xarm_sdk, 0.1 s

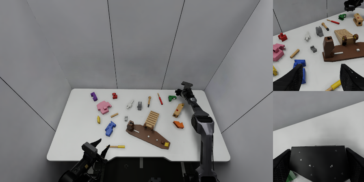R 624 -351 64, 61 -22 -76, -33 -94 1, 68. L 158 216 204, 81 -47 -35, -53 -85 -8, 49. Camera -101 59 970, 63 -2 -77, 0 -100 2
right.set_servo_cartesian([623.7, -351.5, 64.4, 179.6, -40.5, -19.1])
right.set_gripper_position(583)
left.set_servo_cartesian([157.7, 215.8, 204.0, -167.4, -69.0, -43.7])
left.set_gripper_position(420)

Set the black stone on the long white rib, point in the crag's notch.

right.set_servo_cartesian([630.1, -320.8, 75.1, 171.8, -44.1, -2.9])
right.set_gripper_position(236)
left.set_servo_cartesian([184.2, 232.1, 232.4, -144.7, -76.0, -58.7])
left.set_gripper_position(413)
